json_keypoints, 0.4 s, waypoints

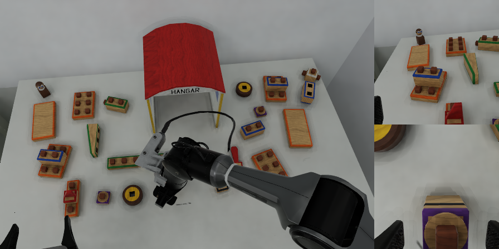R 278 48 52, 10 15 -98, 83 -56 0, 62. L 178 306 174, 97 10 -24, 8 -99 -9, 94. Camera 31 36 772, 50 -6 -86, -11 -99 0
{"right": {"points": [265.8, 30.2, 170.4, 243.5, 70.5, 52.3, 311.6, 24.8, 52.3]}, "left": {"points": [62.2, 294.0, 202.2, 182.6, 249.1, 168.8, 173.8, 362.1, 178.8]}}

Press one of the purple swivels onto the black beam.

{"right": {"points": [266.0, 30.5, 170.7, 267.1, 54.4, 52.5, 287.6, 40.9, 52.5]}}
